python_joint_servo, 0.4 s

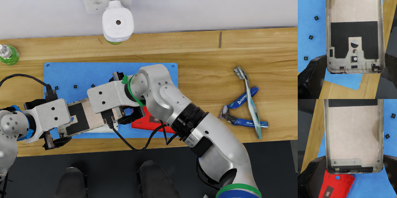R joints -59 -15 51 29 -14 24 71, 270 35 80, -15 42 -90, 94 33 0, 70. L joints -17 45 -18 -11 9 32 -65, 229 149 80, 17 -50 -85, -95 -33 0, 71. Camera 144 9 864, 18 -6 -98, 1 -100 6
right.servo_j([-1.033, -0.259, 0.886, 0.512, -0.237, 0.426, 1.236])
right.gripper.move(0.070)
left.servo_j([-0.293, 0.794, -0.309, -0.184, 0.153, 0.551, -1.134])
left.gripper.move(0.071)

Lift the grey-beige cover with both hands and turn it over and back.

right.servo_j([-1.041, -0.267, 0.879, 0.481, -0.236, 0.455, 1.253])
right.gripper.move(0.029)
left.servo_j([-0.291, 0.803, -0.291, -0.206, 0.145, 0.567, -1.147])
left.gripper.move(0.029)
